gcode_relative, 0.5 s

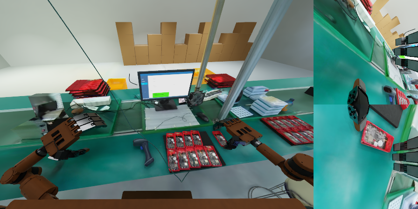R 488 -496 23, -14 -5 -99, -81 59 9, 109, tips -128 -33 146, -218 -156 114, -195 -189 113, -168 -215 99. L 439 424 116, 33 -1 -94, 94 1 33, 121, tips -131 38 143, -217 178 106, -191 208 105, -161 233 94. Base. Camera 83 -2 672, 79 0 -61, 0 -100 0

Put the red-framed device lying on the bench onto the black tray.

T1 G91 G1 X0.6 Y-0.1 Z0.1 A0.1 B-0.1 C0.0 S83.4
T1 M100 (thumb) 3.3 -0.3 0.5
T1 M100 (index) 8.6 6.6 0.5
T1 M100 (middle) 34.6 25.5 13.8
T1 M100 (ring) 32.7 25.6 15.0
M100 (base) 0.1 0.0 0.0
